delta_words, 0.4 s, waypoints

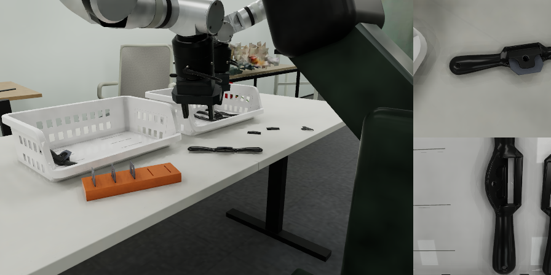R 29 223 1134, -7 100 2, 70 3 71, 37. L -21 179 778, 6 93 36, 98 1 -17, 52. Camera 307, 0 30 95, 100 0 0

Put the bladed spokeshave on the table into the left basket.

R left 1 up 4 away 24 tipaway 3 ccw 1 tipleft 1 open 1 L right 0 close 1
